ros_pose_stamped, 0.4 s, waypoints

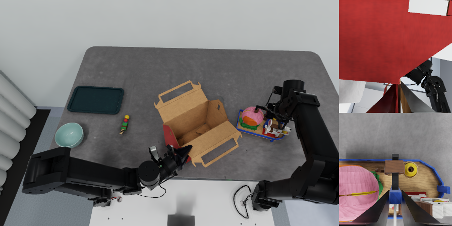R 316 -375 140, 39 -14 -91, -30 -95 2, 12. L 145 -24 186, 66 -75 -5, 19 11 98, 2. Camera -137 34 872, 53 2 -85, 3 -100 -1
right_pose: {position: {x: 0.3157, y: -0.3752, z: 0.1398}, orientation: {x: 0.967, y: -0.145, z: 0.207, w: 0.042}}
right_gripper: {position: 0.0119}
left_pose: {position: {x: 0.1445, y: -0.0235, z: 0.1857}, orientation: {x: 0.646, y: 0.330, z: 0.174, w: 0.666}}
left_gripper: {position: 0.0024}

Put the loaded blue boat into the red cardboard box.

right_pose: {position: {x: 0.3237, y: -0.3769, z: 0.1538}, orientation: {x: 0.963, y: -0.144, z: 0.224, w: 0.044}}
right_gripper: {position: 0.0000}
left_pose: {position: {x: 0.1347, y: -0.0298, z: 0.1777}, orientation: {x: 0.647, y: 0.306, z: 0.232, w: 0.658}}
left_gripper: {position: 0.0000}
